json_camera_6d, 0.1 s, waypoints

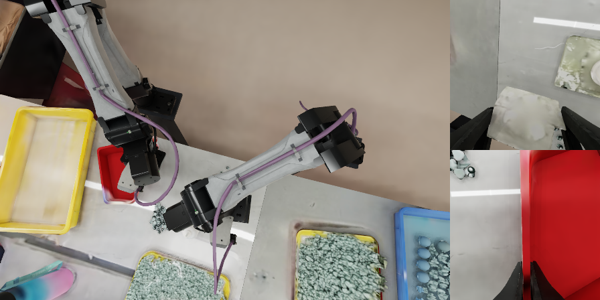R -235 55 699, -20 43 88, -94 -34 -5, 5. L 28 162 638, 31 34 89, -94 -4 34, 58. Camera 745, 0 -24 -97
{"right": {"position": [-0.235, 0.055, 0.699], "rotation": [-0.278, 0.835, -0.474, -0.939, -0.340, -0.048], "gripper": 0.005}, "left": {"position": [0.028, 0.162, 0.638], "rotation": [-0.148, 0.941, -0.306, -0.938, -0.035, 0.345], "gripper": 0.058}}

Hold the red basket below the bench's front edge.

{"right": {"position": [-0.235, 0.050, 0.669], "rotation": [-0.280, 0.831, -0.481, -0.940, -0.338, -0.036], "gripper": 0.000}, "left": {"position": [0.027, 0.162, 0.637], "rotation": [-0.141, 0.941, -0.309, -0.940, -0.029, 0.339], "gripper": 0.017}}
